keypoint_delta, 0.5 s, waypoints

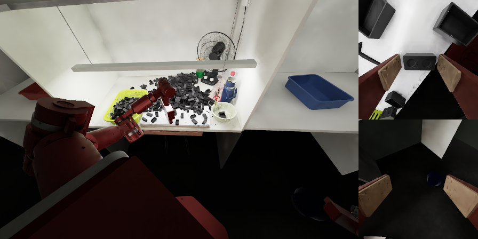R 655 689 63, 49 65 58, 76 0 -65, 74. L -109 643 572, 0 100 0, 39 0 -92, 53. Base. Head 42 50. Camera 663, -5 75 66, 100 6 0

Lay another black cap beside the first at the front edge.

L499505500493500519508500481 B500500500
